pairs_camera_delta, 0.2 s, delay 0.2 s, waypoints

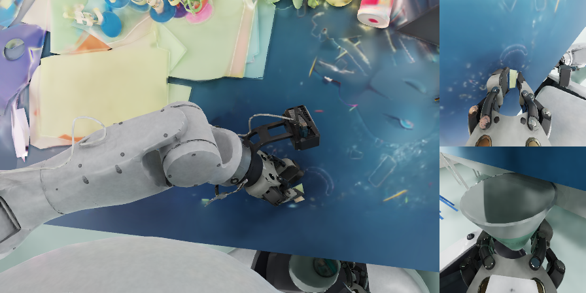R 181 216 947, -55 -66 52, 74 -67 -7, 80. L 123 71 853, 69 30 66, 28 73 -62, 15. Camera 861, -33 -15 -93

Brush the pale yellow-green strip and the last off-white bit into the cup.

R: position x=+0 y=+0 z=+0 rotation rx=-0.2 ry=+0.3 rz=+0.1 grip=-2 | L: position x=+17 y=+59 z=-16 rotation rx=+3.7 ry=+1.5 rz=+9.1 grip=+1
